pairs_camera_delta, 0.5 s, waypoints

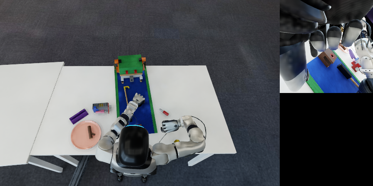R 156 207 1074, -29 -2 96, 88 -40 26, 35, tips -14 -73 126, -14 -121 125, -1 -83 78, 13 -85 73, 29 -88 66. L 1 72 1243, 22 42 88, 48 -83 28, 12, tips 22 79 130, 20 103 129, 19 80 82, 32 83 74, 44 86 63. Camera 1119, 2 -51 -86

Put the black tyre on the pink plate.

R: position x=-1 y=+0 z=-1 rotation rx=+0.2 ry=-0.2 rz=+0.4 grip=-2 thumb thumb_x=+0 thumb_y=+0 thumb_z=+0 index index_x=+0 index_y=+0 index_z=+0 | L: position x=-6 y=-16 z=-33 rotation rx=+0.3 ry=+0.1 rz=+0.1 grip=-12
